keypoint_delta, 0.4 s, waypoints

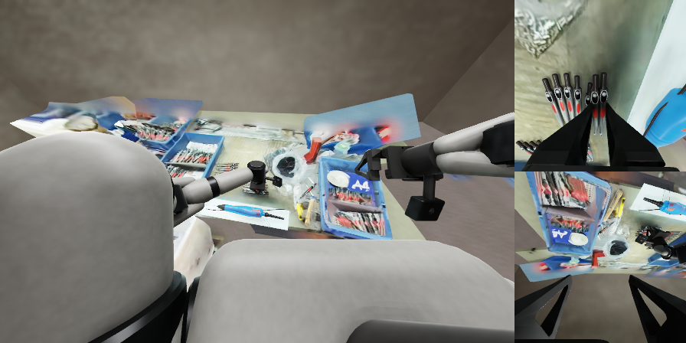R 305 263 256, -2 83 56, -100 -2 -1, 89. L 6 590 426, 0 100 0, -11 0 -99, 20. Base. Camera 621, 0 72 69, 100 0 0

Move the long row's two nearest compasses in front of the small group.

L496519497497499506496499493 B500500500
